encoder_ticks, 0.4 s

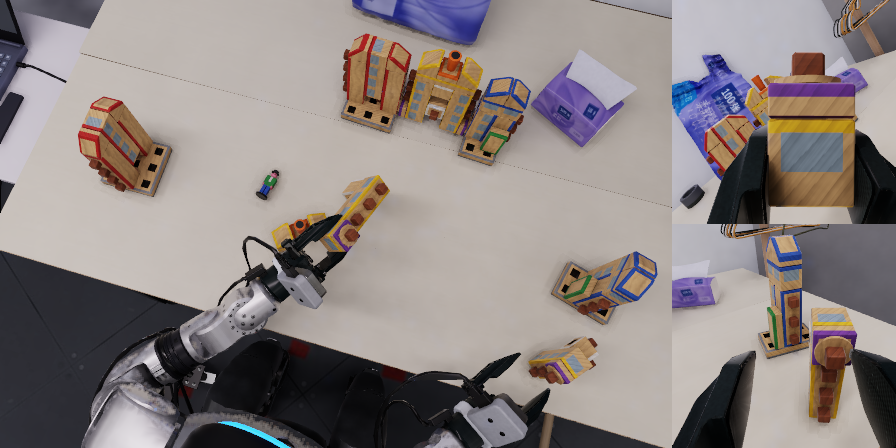R joints 20 -45 19 -44 34 -1 -64, 250 -254 134, 88 -47 -9, -47 -88 -4, 55. L joints -5 27 -27 -22 13 3 7, 322 55 165, 88 -45 18, -28 -78 -56, 31. Camera 137 -22 857, 26 12 -96, 43 -90 0
2279,1538,2269,1542,2440,2038,1317,55,1994,2359,1744,1795,2197,2077,2123,31

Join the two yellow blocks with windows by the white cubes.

2321,1544,2260,1608,2373,1960,1342,56,1994,2359,1744,1795,2197,2077,2123,0
